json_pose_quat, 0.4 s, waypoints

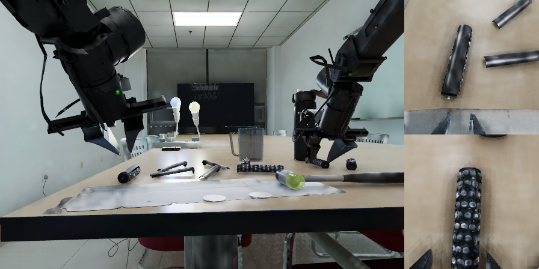R 602 -294 23, 56 5 -83, 4 -100 -3, 40. L 395 131 66, 70 -2 -71, 19 -96 22, 14. Camera -46 -13 97, 100 2 -2, 2 -100 -1
{"right": {"position": [0.602, -0.294, 0.023], "rotation": [0.020, -0.956, -0.017, -0.293], "gripper": 0.040}, "left": {"position": [0.395, 0.131, 0.066], "rotation": [0.066, 0.915, 0.132, 0.376], "gripper": 0.014}}

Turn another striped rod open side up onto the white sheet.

{"right": {"position": [0.608, -0.301, 0.014], "rotation": [0.005, -0.954, -0.012, -0.301]}, "left": {"position": [0.395, 0.125, 0.083], "rotation": [0.224, 0.890, 0.171, 0.358], "gripper": 0.022}}
